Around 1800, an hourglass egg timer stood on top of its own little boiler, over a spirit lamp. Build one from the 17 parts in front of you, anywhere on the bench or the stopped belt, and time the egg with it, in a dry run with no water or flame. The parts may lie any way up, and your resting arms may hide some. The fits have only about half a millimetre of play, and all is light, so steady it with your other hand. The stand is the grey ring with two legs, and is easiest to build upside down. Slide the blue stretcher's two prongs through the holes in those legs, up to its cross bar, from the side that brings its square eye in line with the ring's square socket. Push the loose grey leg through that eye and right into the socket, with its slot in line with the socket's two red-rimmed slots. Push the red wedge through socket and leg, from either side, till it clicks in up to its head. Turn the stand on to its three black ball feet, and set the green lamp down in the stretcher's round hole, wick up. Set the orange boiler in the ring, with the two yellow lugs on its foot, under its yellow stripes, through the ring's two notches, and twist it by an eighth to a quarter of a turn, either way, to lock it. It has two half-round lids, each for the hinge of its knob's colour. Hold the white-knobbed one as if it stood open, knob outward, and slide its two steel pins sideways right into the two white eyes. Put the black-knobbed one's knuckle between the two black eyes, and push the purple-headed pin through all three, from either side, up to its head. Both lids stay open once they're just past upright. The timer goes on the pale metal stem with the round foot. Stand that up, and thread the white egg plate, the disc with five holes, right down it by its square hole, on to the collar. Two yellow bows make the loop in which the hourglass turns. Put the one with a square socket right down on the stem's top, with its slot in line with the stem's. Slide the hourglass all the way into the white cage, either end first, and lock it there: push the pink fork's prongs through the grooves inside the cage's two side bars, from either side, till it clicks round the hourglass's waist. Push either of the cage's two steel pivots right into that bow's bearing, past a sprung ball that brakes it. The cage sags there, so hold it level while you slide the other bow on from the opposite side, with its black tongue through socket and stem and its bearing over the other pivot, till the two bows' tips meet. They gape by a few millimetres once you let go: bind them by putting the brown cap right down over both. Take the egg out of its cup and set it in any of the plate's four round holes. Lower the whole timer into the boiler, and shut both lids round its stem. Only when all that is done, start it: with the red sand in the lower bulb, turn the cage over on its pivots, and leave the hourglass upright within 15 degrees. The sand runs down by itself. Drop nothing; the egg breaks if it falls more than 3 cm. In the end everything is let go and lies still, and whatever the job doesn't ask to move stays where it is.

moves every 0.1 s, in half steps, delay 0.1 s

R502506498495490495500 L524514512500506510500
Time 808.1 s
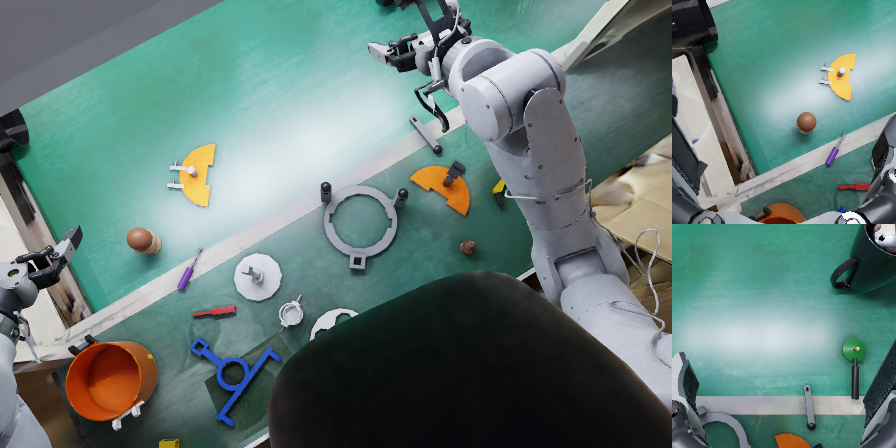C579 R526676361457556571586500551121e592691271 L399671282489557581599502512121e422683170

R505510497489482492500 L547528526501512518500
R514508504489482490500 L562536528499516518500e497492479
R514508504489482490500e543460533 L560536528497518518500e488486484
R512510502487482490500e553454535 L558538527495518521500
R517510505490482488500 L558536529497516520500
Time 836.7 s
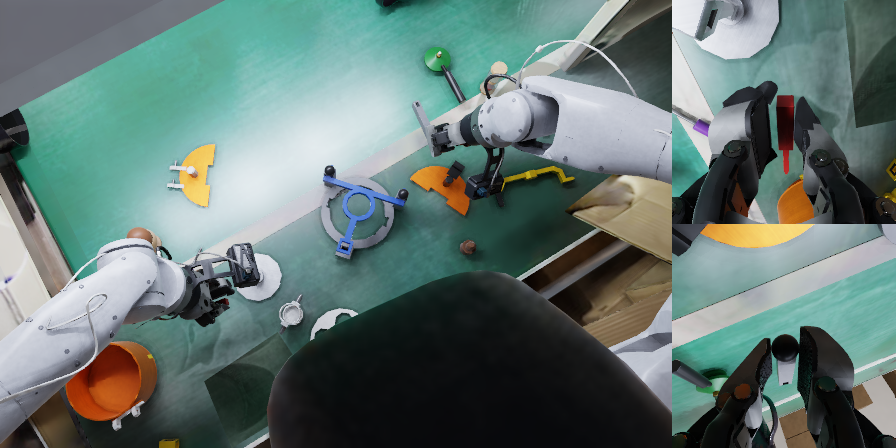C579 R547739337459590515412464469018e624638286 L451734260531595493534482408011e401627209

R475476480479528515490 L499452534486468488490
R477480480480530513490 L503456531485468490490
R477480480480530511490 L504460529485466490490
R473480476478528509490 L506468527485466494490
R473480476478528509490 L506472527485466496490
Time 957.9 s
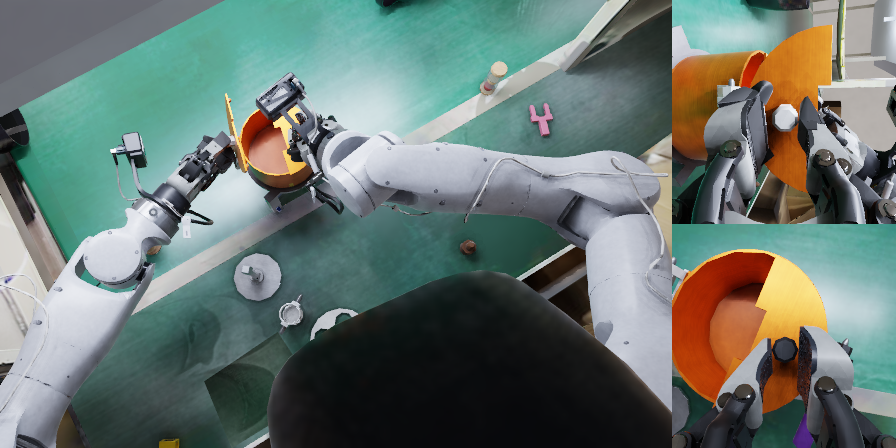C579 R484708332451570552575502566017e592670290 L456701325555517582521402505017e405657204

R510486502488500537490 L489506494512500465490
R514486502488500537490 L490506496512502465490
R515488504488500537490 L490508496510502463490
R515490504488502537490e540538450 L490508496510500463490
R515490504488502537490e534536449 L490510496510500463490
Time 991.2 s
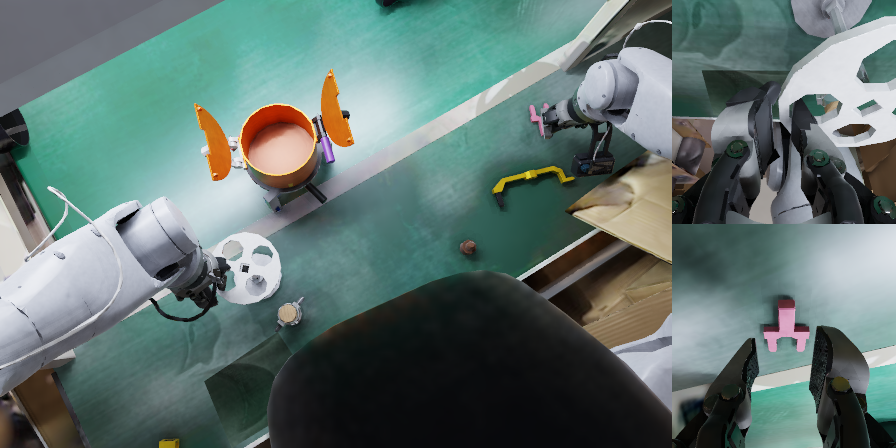C579 R611749349498599512401499488038e630639280 L451720265511598486582499558007e420598227

hold
R495498503
hold
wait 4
L498506500502502498493
L498510500
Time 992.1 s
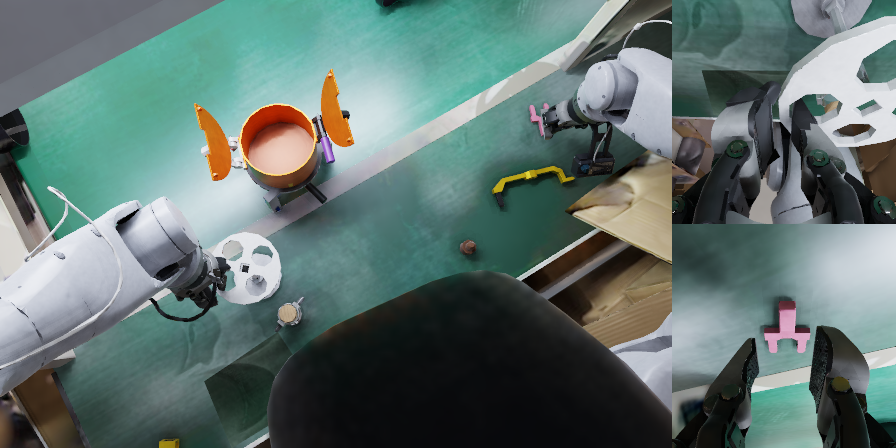C579 R611749349498599512401500487038e630638281 L451720265511598486582499557007e420598227

L499510496
L501510496
L500512498
L500510498
L500512498
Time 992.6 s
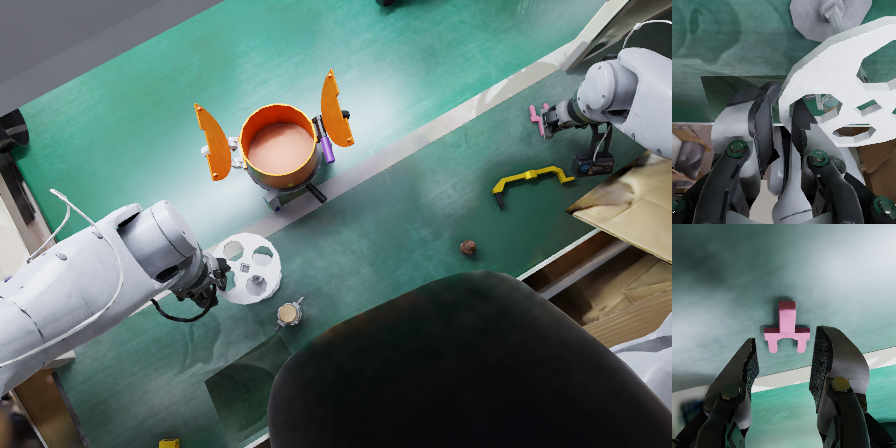C579 R611749349498599512401500487038e630638281 L451722265512598487582498557007e420599228

L500514498
L500514498
L500510498
L500510500
L500512500
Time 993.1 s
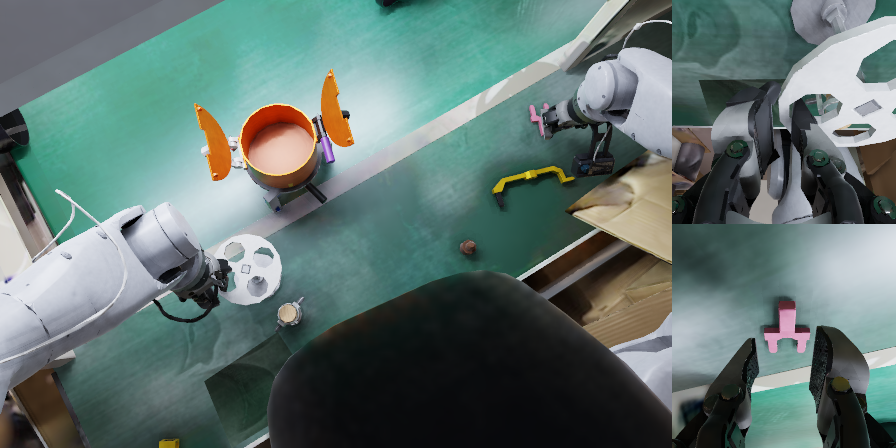C579 R611749349498599512401500487038e630638281 L451725265512598487582498557007e420601229

L500514500
L500510498
L500510498
L500512500
L500514500
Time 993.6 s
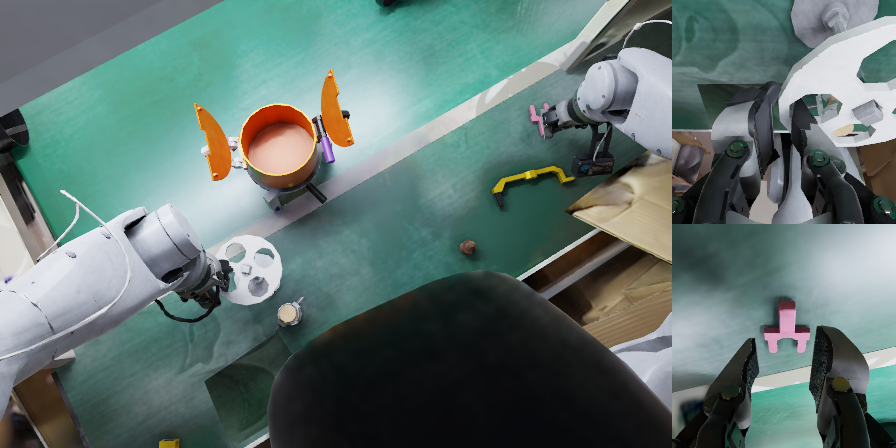C579 R611749349498599512401500487038e630638281 L451727265512598487582498557007e420602230

L500510498e492514499
L500510498e492514499
L500512500
L500514500
L500510498
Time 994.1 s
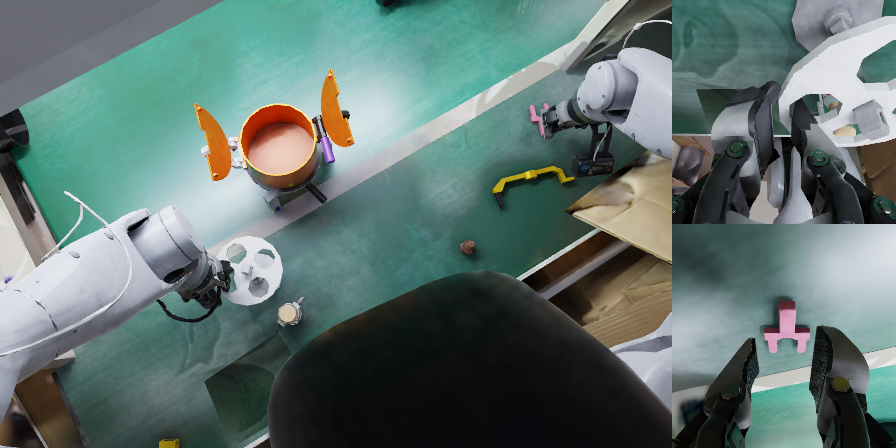C579 R611749349498599512401500487038e630638281 L451730265512598487582498557007e419605230

L500510498
L500512500
L500514498
L500510498
L500510498
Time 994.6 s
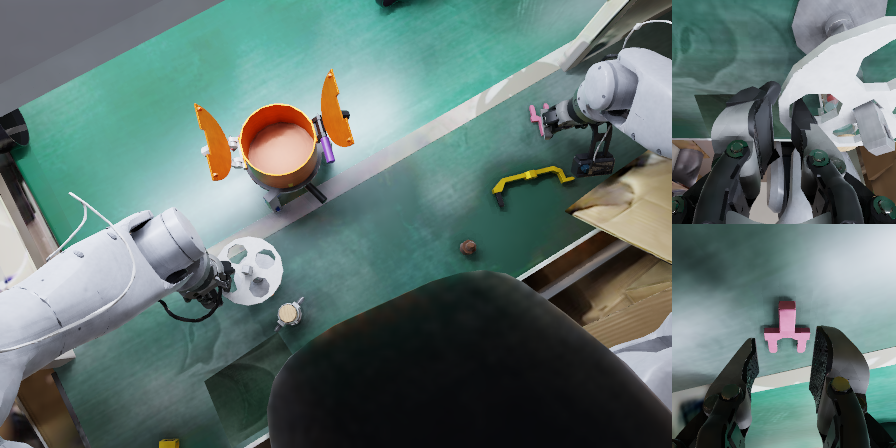C579 R611749349498599512401500487038e630638281 L451732265512598487582498557007e419607231

L500512500
L500514498
L500510498
L500510498
L500512498
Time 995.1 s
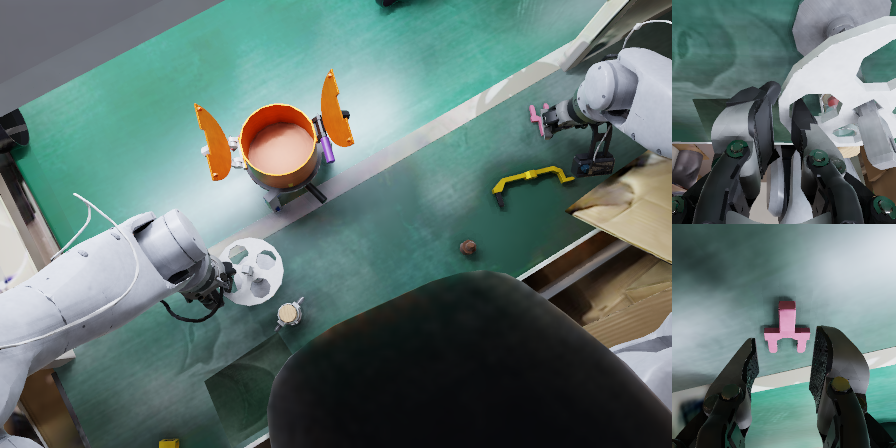C579 R611749349498599512401500487038e630638281 L451734265512598487582498557007e419609232

L500516498
L500510498
L500510498
L500512498
L500514498
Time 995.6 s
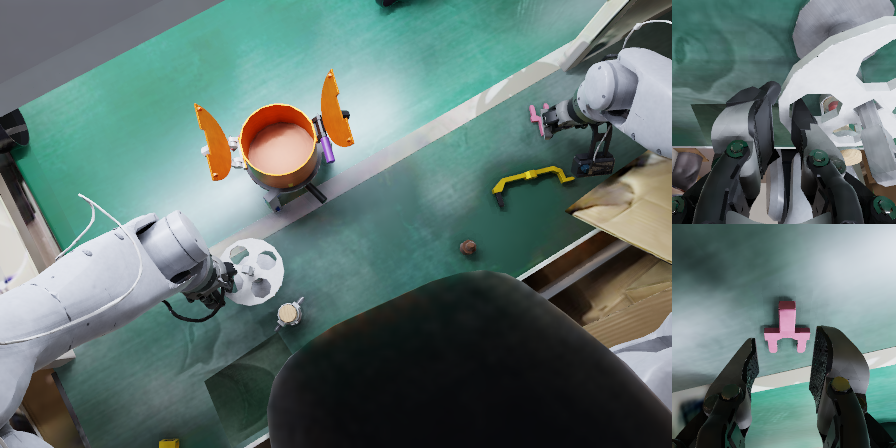C579 R611749349498599512401500487038e630638281 L451737265512598487582498557007e419610233

L500510498
L500510498
L500514498
L500516498
L500510498
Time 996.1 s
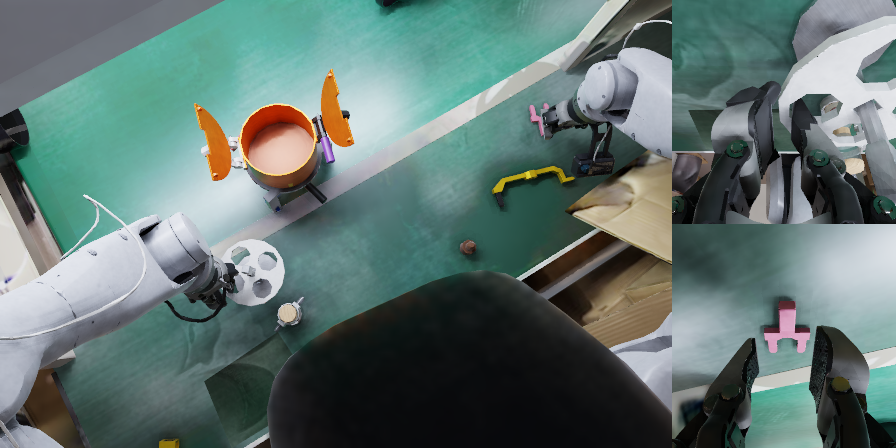C579 R611749349498599512401500487038e630638281 L451740265512598487582498557007e420612234

L500510498e492514497
L500512500e492516499
L500514498
L500510498
L500510498
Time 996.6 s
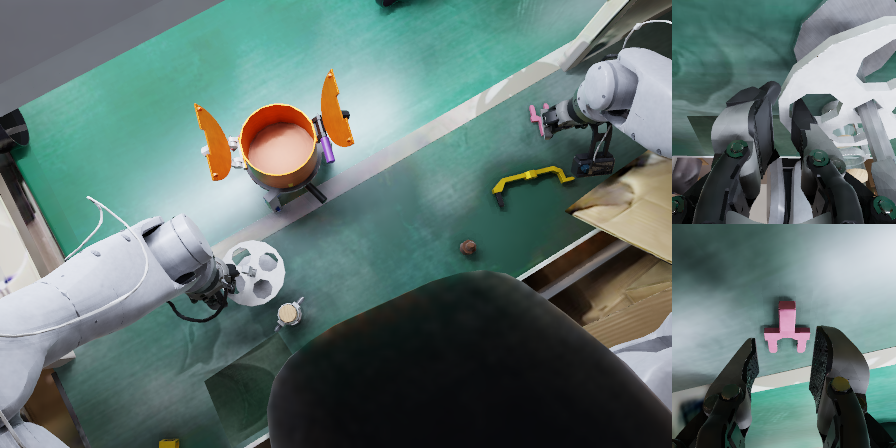C579 R611749349498599512401500487038e630638281 L451742265511598487582498557007e419615234

L500512500
L500514500
L500510498
L502510498
L502512498
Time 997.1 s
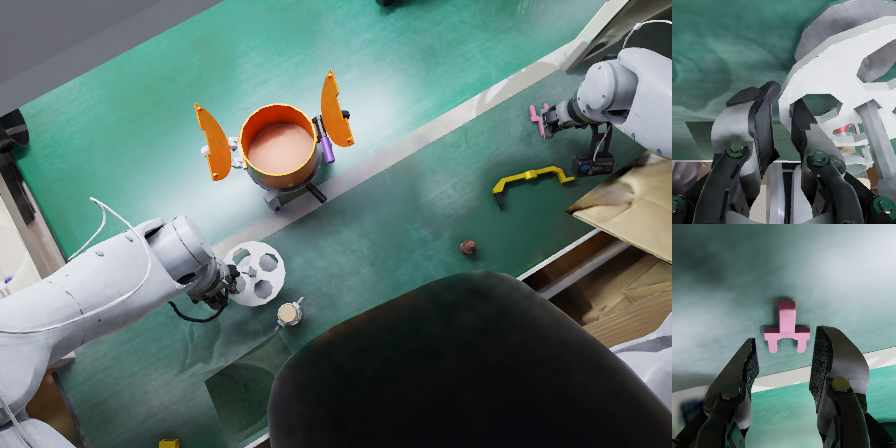C579 R611749349498599512401500487038e630638281 L451745265512598487582498557007e419617235

L500514498
L500510498
L500510498
L500512498
L500514498
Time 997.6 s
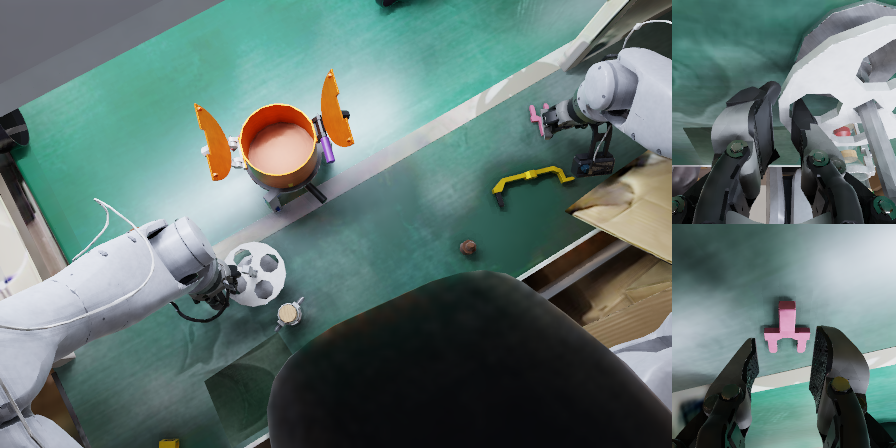C579 R611749349498599512401500487038e630638281 L451747265512598487582498557007e419619235

L500510498
L500510498
L500512498
L500514498
L500510498
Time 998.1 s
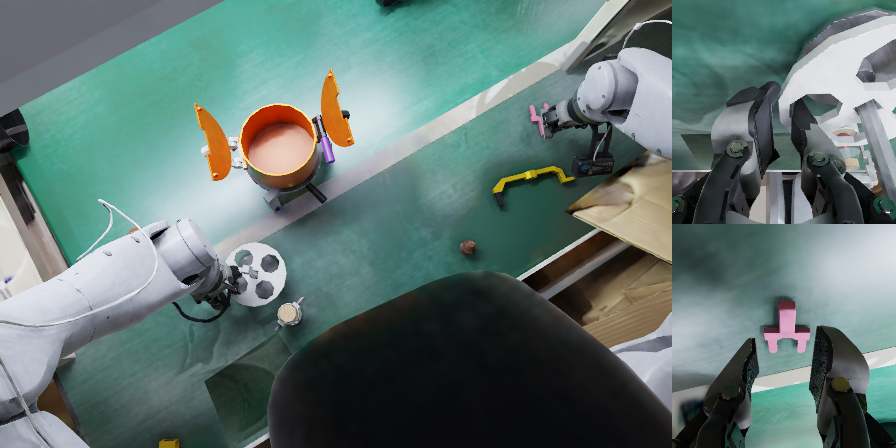C579 R611749349498599512401500487038e630638281 L451749265512598487582498557007e420621236

L500510498
L500514498
L500516498
L500510498
L500510498
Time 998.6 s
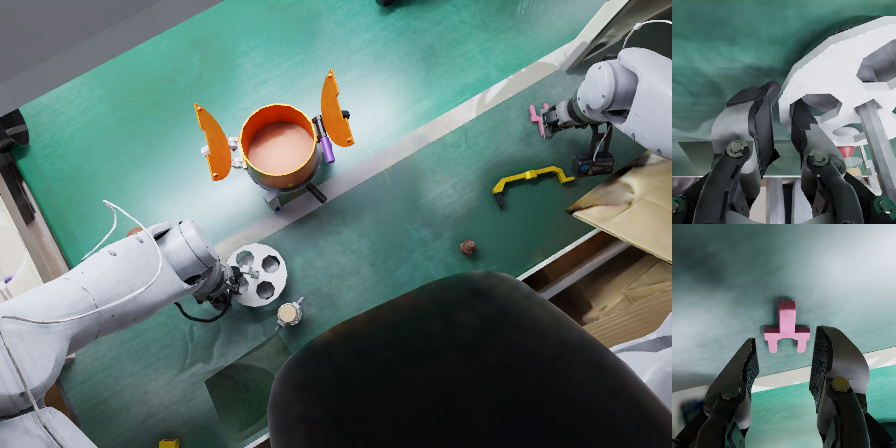C579 R611749349498599512401500487038e630638281 L451752265512598487582498557007e420623237

L500512498
L500514498
L500510498e495514495
L500506498e493510495
L500500500
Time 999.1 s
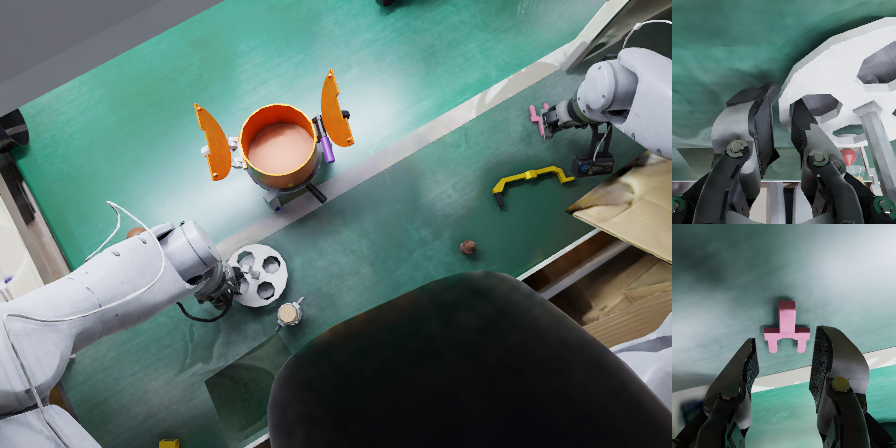C579 R611749349498599512401500487038e630638281 L451754265511598487582498557007e420625237

hold
hold
hold
L505500495500486500494
L508500489500472500494
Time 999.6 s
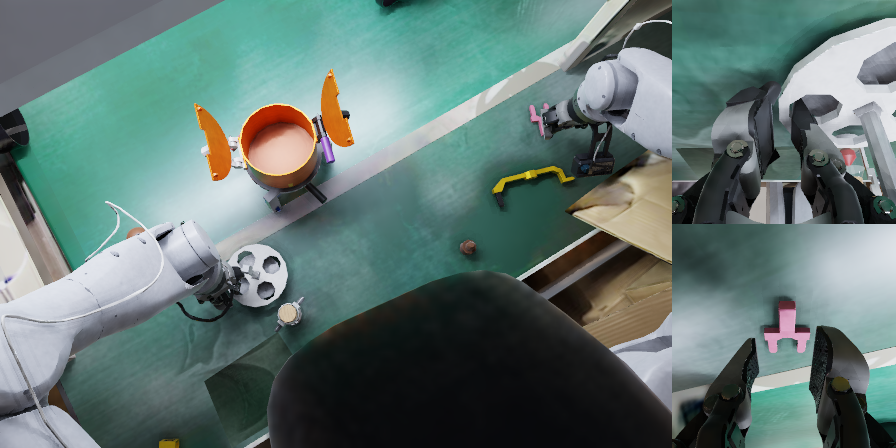C579 R611749349498599512401500487038e630638281 L451754265512598487581498559007e419625236

L515502482500468500494
L515502482500468498494
L512502488498482498494
L510502489498484500494
L512500490500478500494
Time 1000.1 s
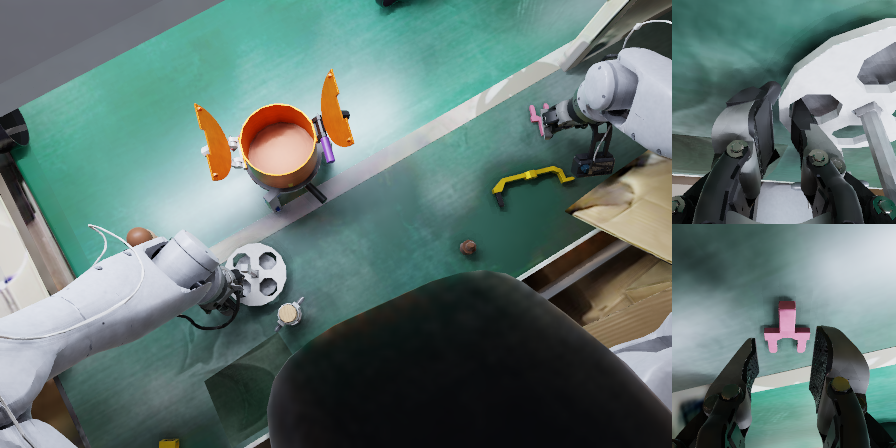C579 R611749349498599512401500487038e630638281 L453754263514599491565498576007e415627232

L512500488498480498494
L512500488498480498494
L514502490500478500494
L514502490498480498494
L509502491498490498494
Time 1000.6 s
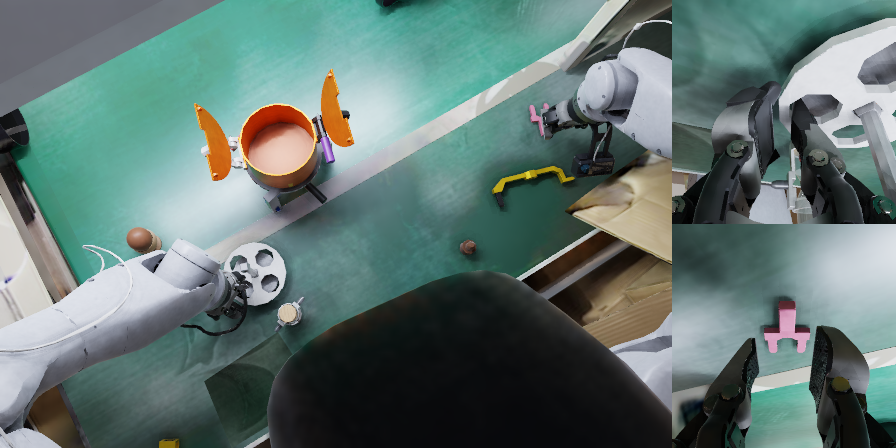C579 R611749349498599512401500487038e630638281 L455754262515599493549498587007e412629229

L505500495
L503500496
L503500496
L503500496
L503500496
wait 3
L500502500500500500514
L500502500500500500510
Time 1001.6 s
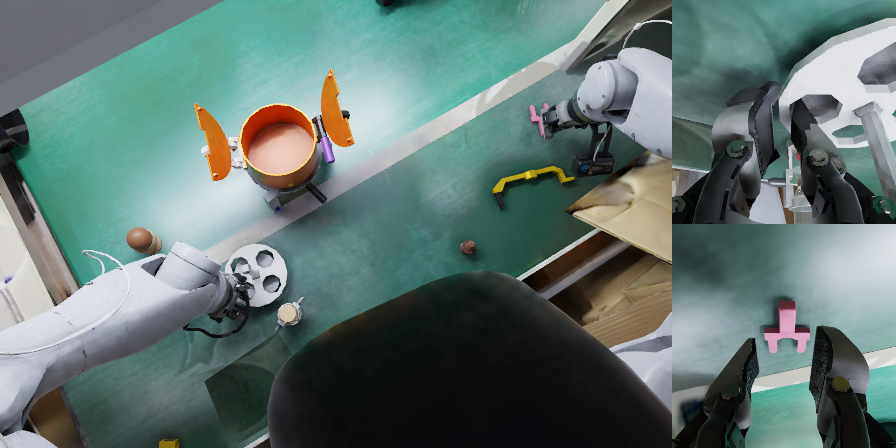C579 R611749349498599512401500487038e630638281 L456754261516598493547498589007e412629228

L500500500500500500507
hold
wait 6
L498484500
L496470497
L493454483502500502500
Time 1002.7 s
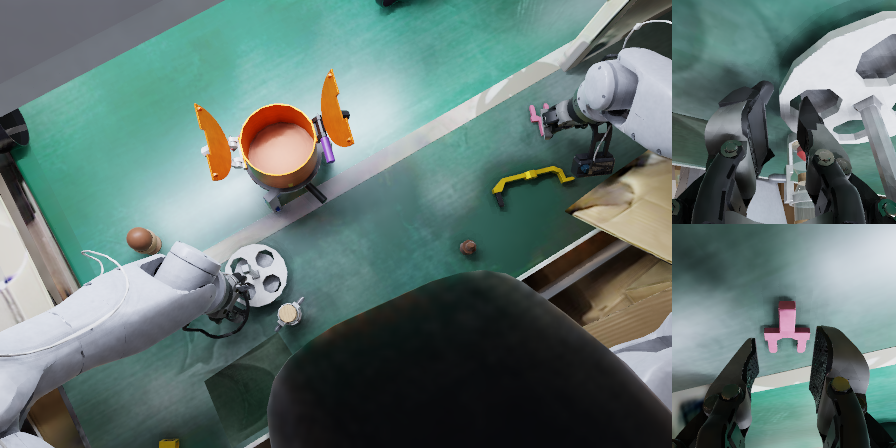C579 R611749349498599512401500487038e630638281 L456752261516598493547498589016e411628227

L489446470504502503500
L503434454513506510506
L514428448520510517506
L538436462515514519527
L542450488511512520524
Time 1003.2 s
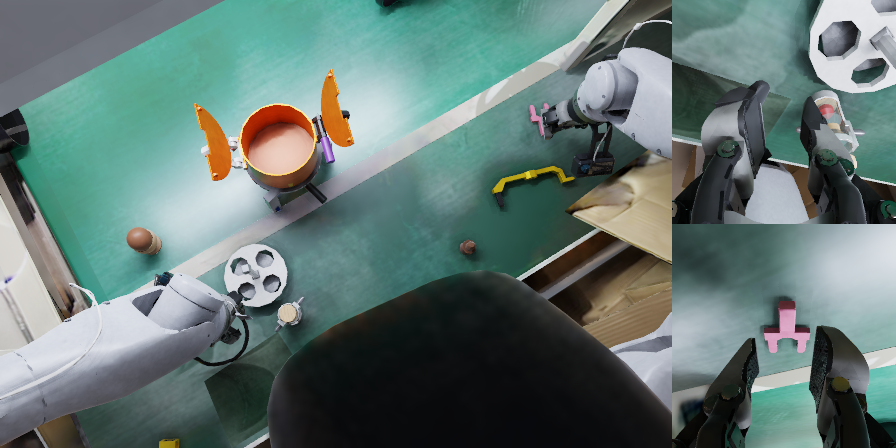C579 R611749349498599512401500487038e630638281 L456737252506600502551495586025e407618220

L553466512511512520537
L557476521511510520526
L558486517513510518519
L553490508514508516507
L546494501510506514500
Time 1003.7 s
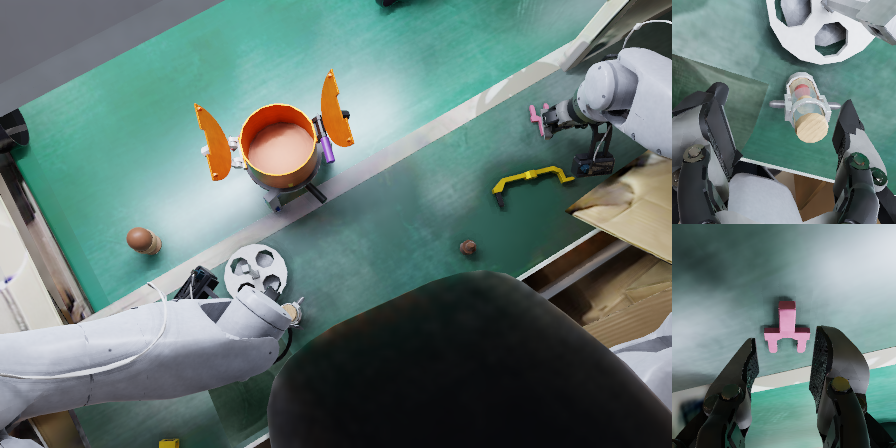C579 R611749349498599512401500487038e630638281 L468730256488598514557495582069e417615232

L533496499507506507500e528516529
L525502496503506507500e525518524
L523506494500504510500
L523506496500504510500
L518504499501504506500
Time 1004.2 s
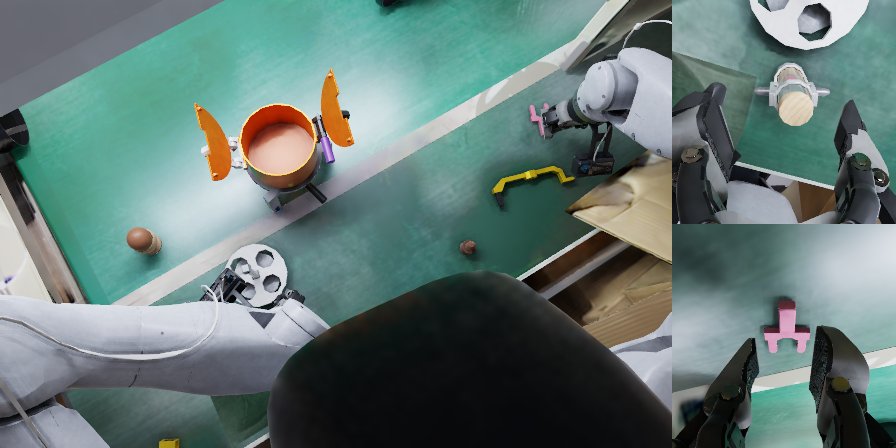C579 R611749349498599512401500487038e630638281 L475729255480596519561497579071e426618241

L514504498501504506500
L512504498501502506500
L514504498501502506500
L514502498501502506500
L511502498
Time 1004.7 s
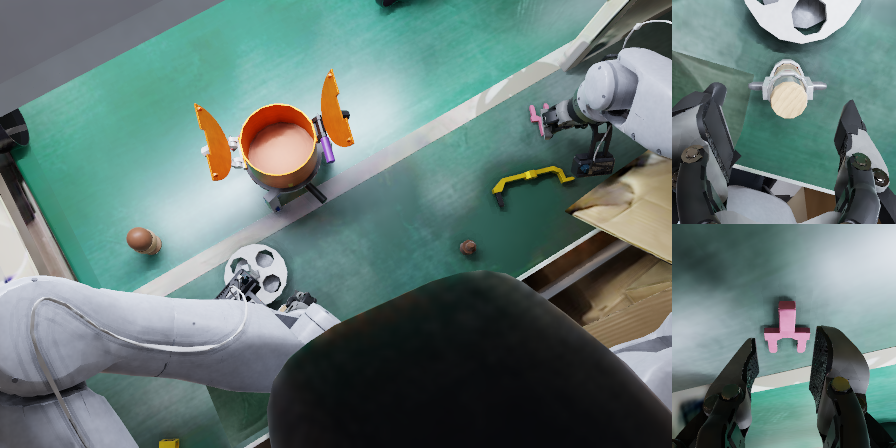C579 R611749349498599512401500487038e630638281 L478730255474594521562499578071e433620245

L504502499
hold
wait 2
R498522502 L497524504
R497542504 L495542505
R498546502500500498500 L494544501
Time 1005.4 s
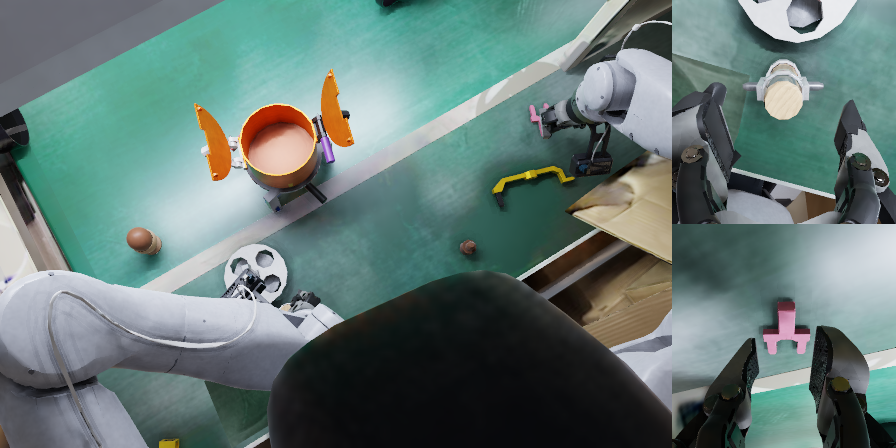C579 R611751350498599512401499488038e629639282 L479733256474594522563499578071e435622247

R498532500 L496536501
R498520498 L496530501
R498514500 L496524499
R500510500 L496520499
R498508500 L498516500
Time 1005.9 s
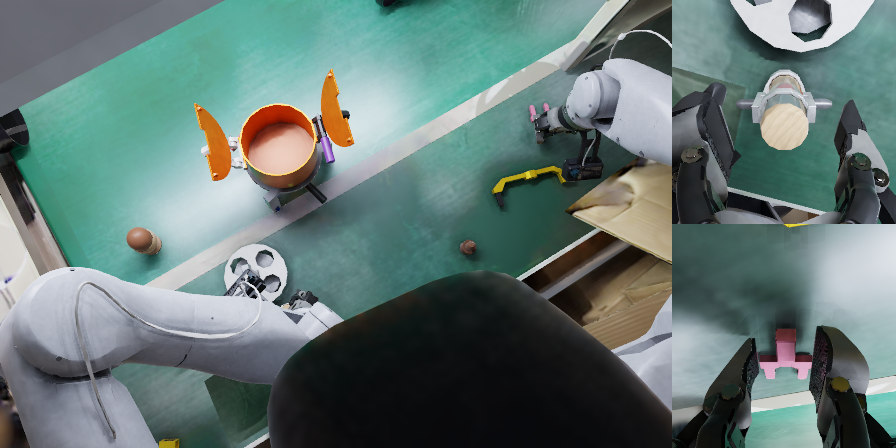C579 R610757350499599513401500488038e625642284 L478741256474594521563500578071e436628248

R500506500 L498510500502500500500
L500510500
L498512500
L498514500
L498512500
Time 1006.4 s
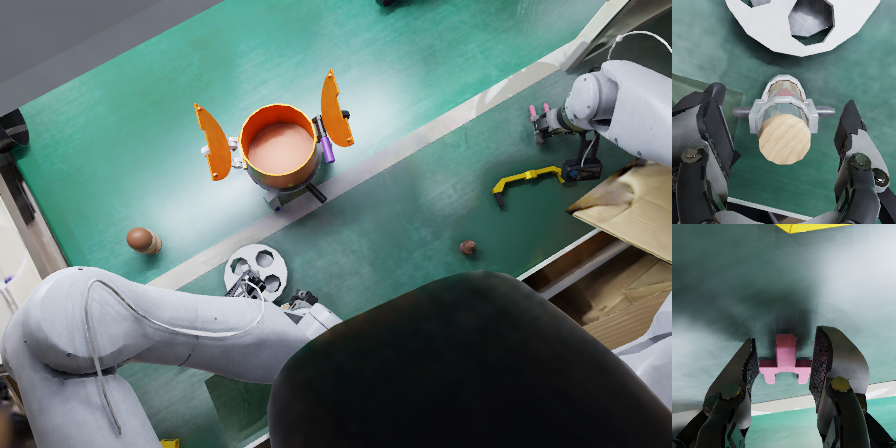C579 R611758350499599513401500488038e625643285 L478744257474594522563499578071e436630248

R498500500500500500469 L500506500498500500464
R500500500500500500469 L500502500498500500464
R500500500500500500481 L500500500500502500475
R500500500500500500494 L500500500500500500484
R500500500500500500494 L500500500500500500484
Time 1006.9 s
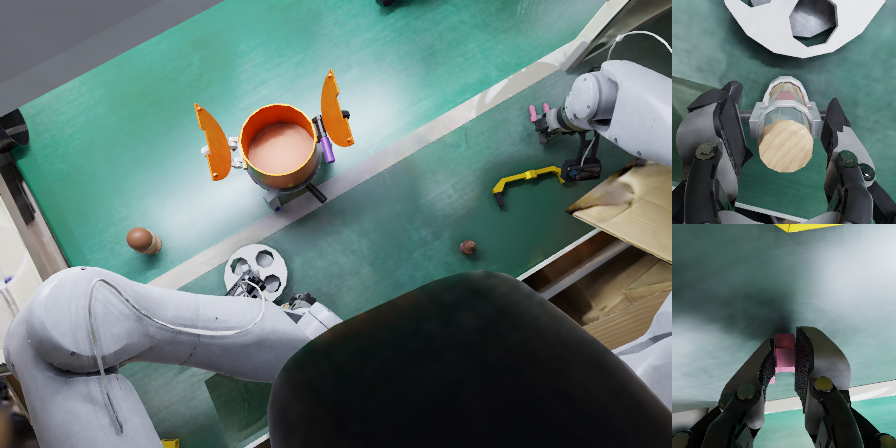C579 R610758350499599513401500488013e625642284 L477745257474594522563500578051e436630248

R500500500500500500494 L500500500500500500484
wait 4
R491472503 L500470500
R485446506 L500440500
R472434498495502505490 L503442509505512497490
R462440484486506510490 L502460512509524491490
R468456487489504508490 L499476506507518493490
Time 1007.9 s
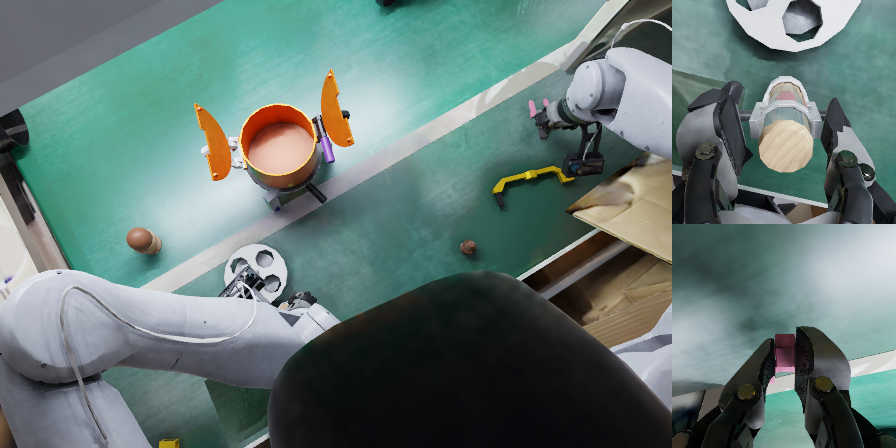C579 R606749349497600508401498489013e627639283 L478736258477594525568497574051e434624246

R464464482489506508490 L497484504505518495490
R457466465480508511490 L501490506507524493490
R457466467480508513490 L497492506507522493490
R458466469482508511490 L497490504507522493490
R453464464480508513490 L499488506509524491490
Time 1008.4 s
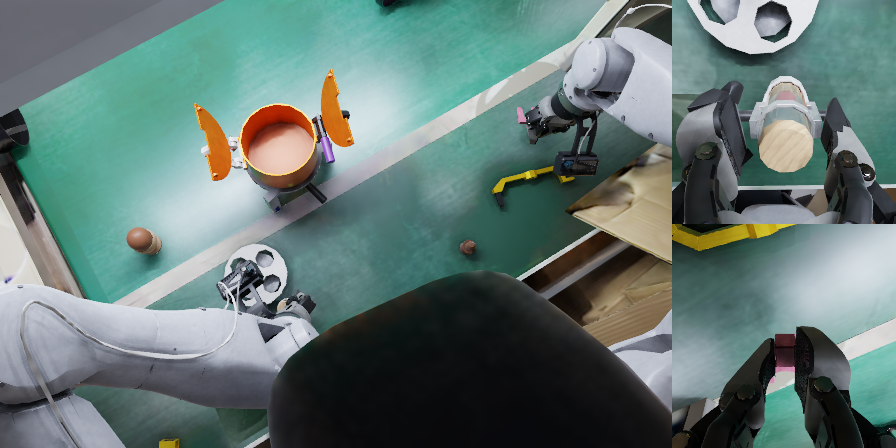C579 R596740341488599493401488496013e628636283 L479733259490593535580487558051e428619242

R456468469480506511490 L497490506507522493490e470488475
R458468469480508511490 L495490505509520493490e472488475
R451466464478510513490 L499488508511522492490
R457470467482508511490 L499490504509520491490
R457470467482508511490 L497488508509520493490
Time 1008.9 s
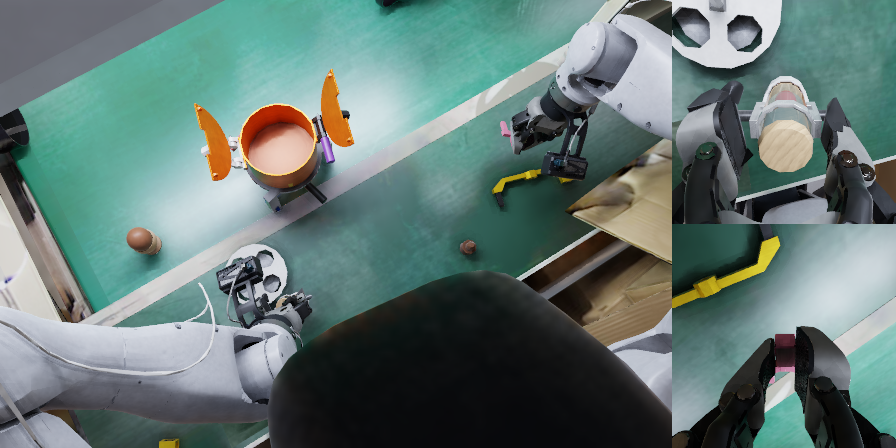C579 R585732332476594476403477508013e627635283 L480731261506590543589476538051e422615237

R454466460478510513490 L499486508511524492490
R459470465480508511490 L499486508511520494490
R459472465480508511490 L495488507511520496490
R452468460478508513490 L501484508515522492490
R457472463482508511490 L497486508513518494490e483490479
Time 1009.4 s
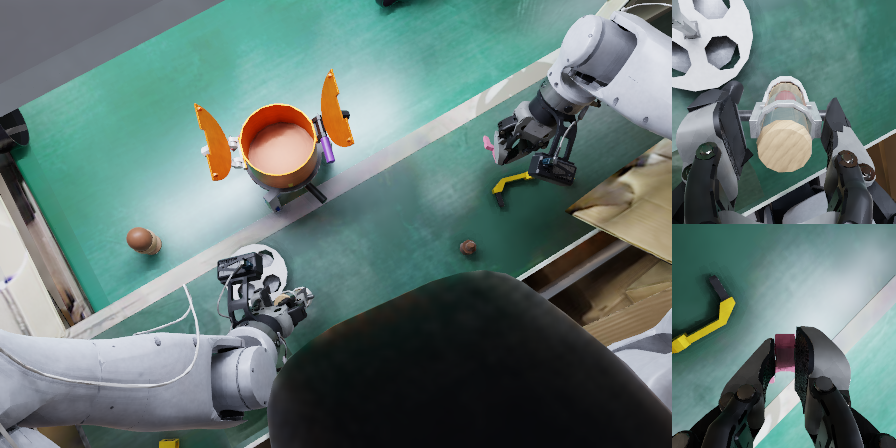C579 R573724322464585461407470521013e627635283 L481727263522584549593467516051e420610233

R459472463482508511490 L497484506513518496490e485492481
R456470459478510513490 L500480510519520495490
R459474463480508511490 L498482510517518497490
R460474461480508511490 L499482508516516499490
R456470457478510513490 L498478510522516499490
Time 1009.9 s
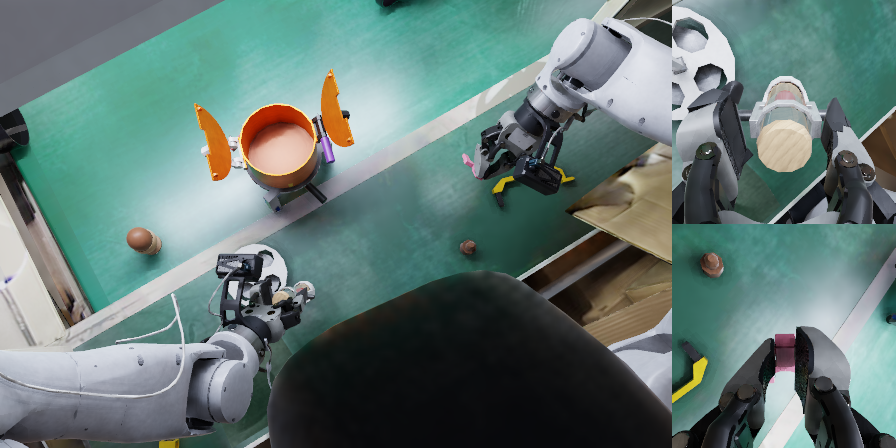C579 R562717313452572451413465534013e628635283 L482723265535576555592462494051e418607230

R462474462480508511490 L499480508520514499490
R462474462480508511490e500496500 L500482502520514499490
R454470458478508513490e500496500 L500478502525514498490
R462474462480506509490 L500482500521512497490
R460474461480508509490 L501486496519512497490
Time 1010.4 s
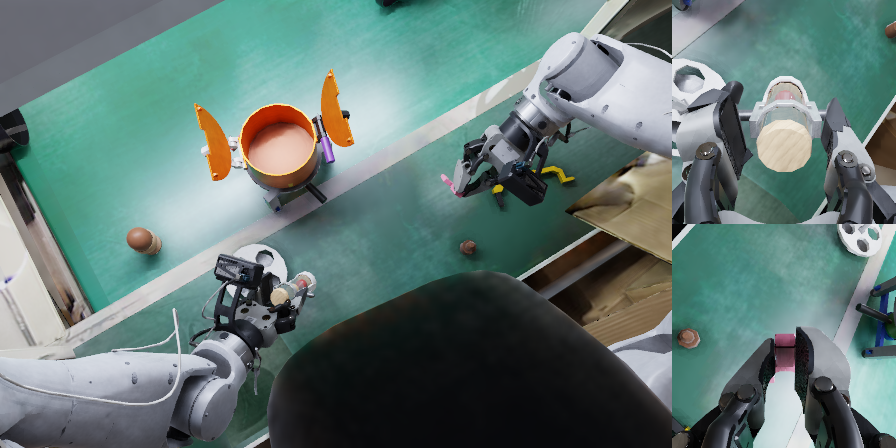C579 R551709303440556443420464548013e628635283 L482718266544563564589465473051e417607229

R454470458476510512490 L501484494523516494490e481518489
R460474461478506511490 L499488492519514493490e482520487
R462474462480506511490 L497490491517512493490
R454468456478508513490 L504488490520514491490
R462474462478508511490 L502492490517512493490
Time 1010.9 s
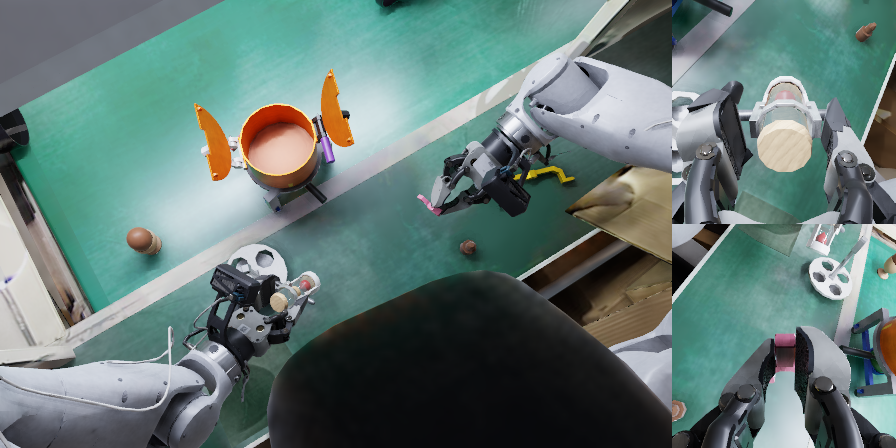C579 R539702294431538439428466560013e628637282 L484714264557548567582466454051e415611228

R462474462478508511490 L504492490517514493490
R456470459476510510490 L508488489520518491490
R464474460480506509490 L507490491517516493490
R466474460480508509490 L509490491517516493490
R458468459476510512490 L513486492521518493490
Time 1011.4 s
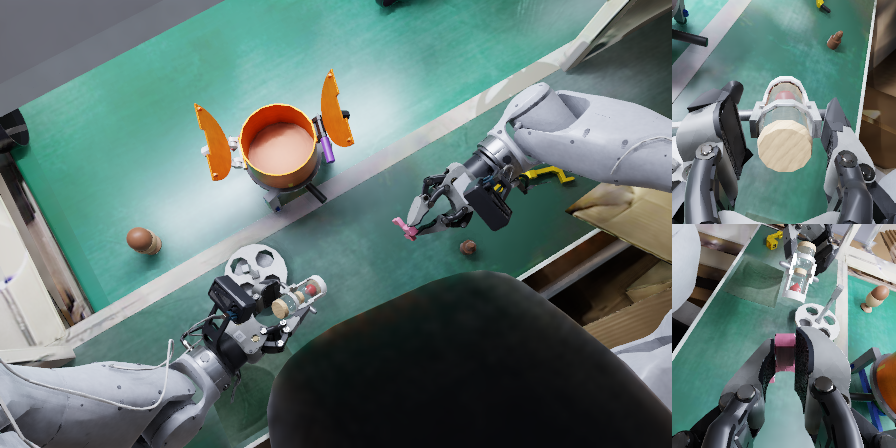C579 R528695284423519439436473572013e629639282 L486711262570532564572470437051e414616229

R465474462478508511490e495502503 L511490494517516495490e494518497
R464476462478508509490 L513486494519516495490e493516495
R458472457476510510490 L515480496523518496490
R466476460480506509490 L512484498519514497490
R468478459478508509490 L514484498520516499490
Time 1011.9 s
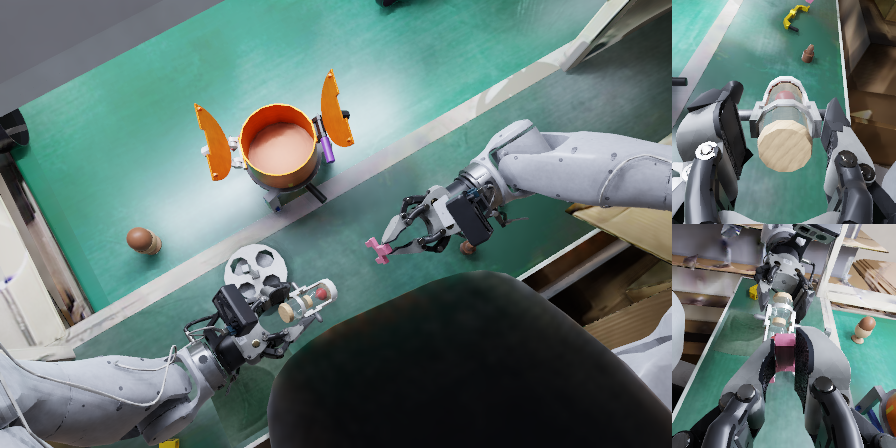C579 R518687276416500445446482582013e628641282 L489707259581519556559480422051e413620229

R458470457476512512490 L519478495525522498490
R468478460480506509490 L515482496518516499490e491506491
R471482463481506507490 L514484498516514501490e486504486
R467480466480510509490 L514480500518514499490
R472482461481506507490 L514482502518514499490
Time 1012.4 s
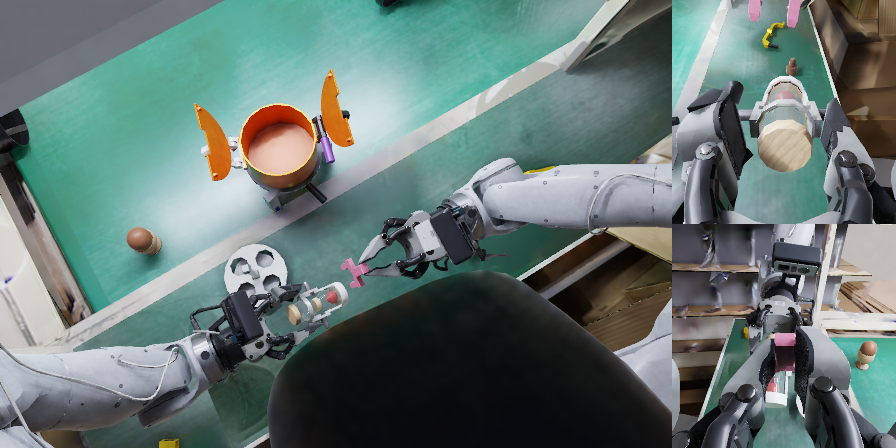C579 R509681268412483455455493589013e626644283 L493703258589510545546494411051e413621229

R480488473487504504490 L510488500512510500490
R486504484493502503490 L506492501506504499490e490504488
R488516488 L502494502e486504484
R489520490 L497496504
R493516493e492518501
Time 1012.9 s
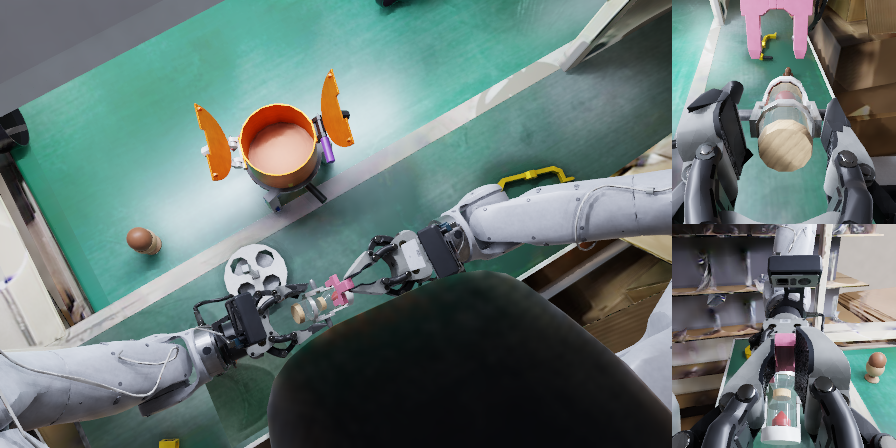C579 R504681263412477459458498591013e623648285 L495701258591507540540500409051e413621229

R495514495498500500490e496516499
R494512497
R495510495
R494508497 Le490502488
R494508497498500502490 Le490504488
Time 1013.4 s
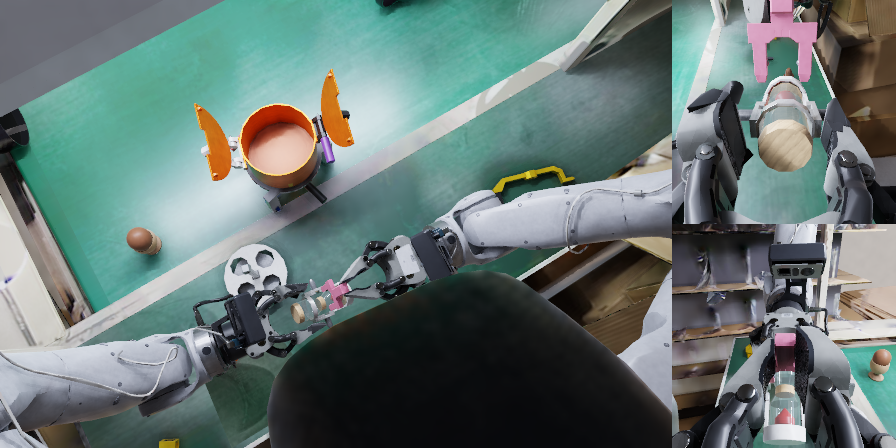C579 R503684262412477459458499591013e622650285 L495701258591507540540500409051e412621228

R496504497
hold
hold
hold
R500502500500502498490
R498504500503502496490
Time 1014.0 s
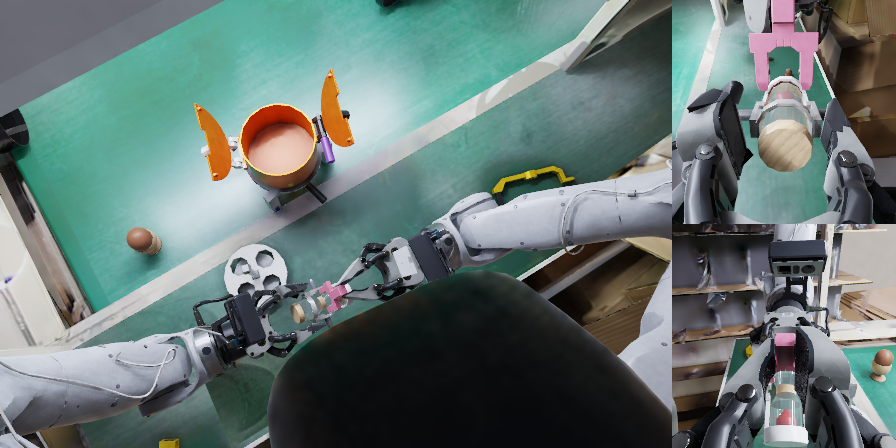C579 R502685261412476460459500591013e620651286 L495701258591506541541500409051e411622227

R498506498501502494490
R496508499
R496510497
R496514497
R496512497
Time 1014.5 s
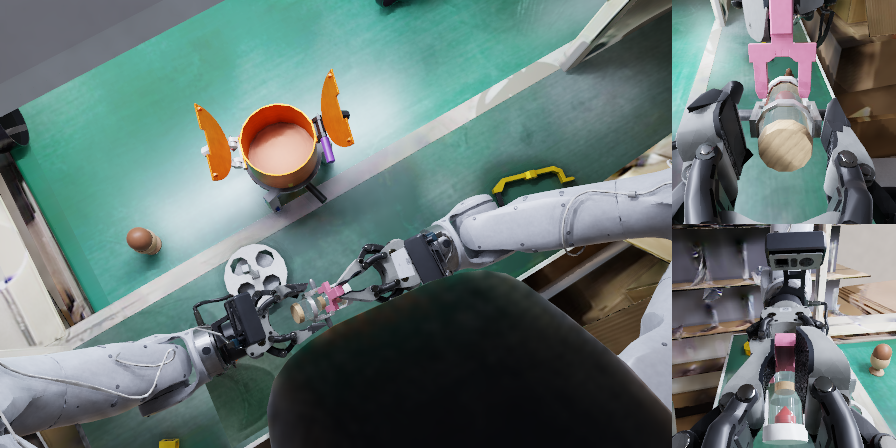C579 R501686261411478461460500592013e620651286 L495701258591506541541500409051e411622227

R496514497
R497514495
R497514495
R495516495
R494516497
